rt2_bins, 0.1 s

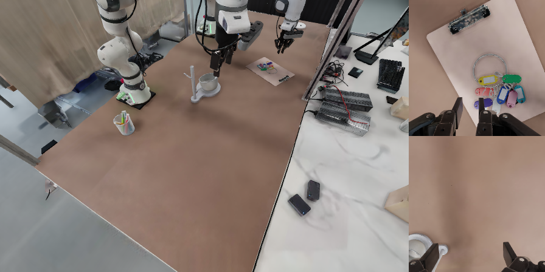R 613 -584 453, -7 1 -100, -4 -100 0, 88. L 702 236 138, -2 -1 -100, -77 -63 2, 25. Camera 859 -1144 868, -30 51 -81, 87 49 -2

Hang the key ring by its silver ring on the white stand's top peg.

0 128 128 128 128 128 128 1 129 125 120 129 128 123 181
